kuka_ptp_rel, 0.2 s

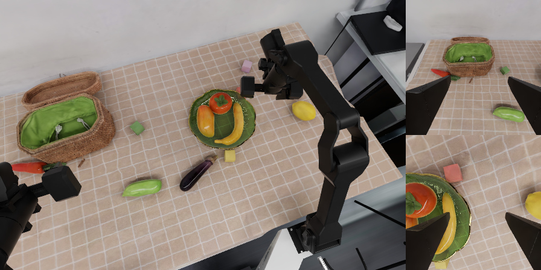R joints -3 124 117 -74 2 18, 453 -328 115, 15 -4 -99, -37 -93 -2, 86. L joints -1 70 80 -48 -1 0, 353 294 302, 78 0 -62, -1 -100 -1, 86. Camera 146 2 756, 36 -13 -93, -33 -94 0

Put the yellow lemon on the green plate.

R: PTP_REL {A1 -6.92, A2 -1.44, A3 -2.20, A4 -1.01, A5 -1.20, A6 -24.66}
L: GRIP(86.0)
